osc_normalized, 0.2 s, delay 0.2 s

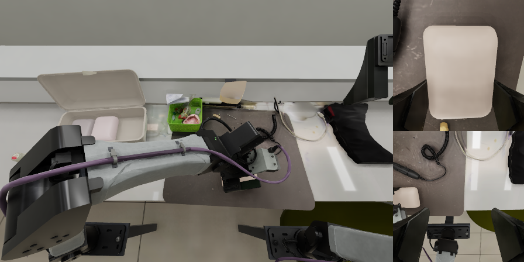R 276 -359 311, 48 -1 -88, 0 -100 1, 87. L 186 -127 34, -3 -56 -83, -100 -3 6, 79. Camera 55 -5 558, 49 2 -87, 2 -100 -1

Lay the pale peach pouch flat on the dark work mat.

[0.000, 0.000, 0.000, 0.000, 0.000, 0.000, -1.00, 0.001, -0.004, 0.003, -0.004, -0.002, 0.000, -0.16]
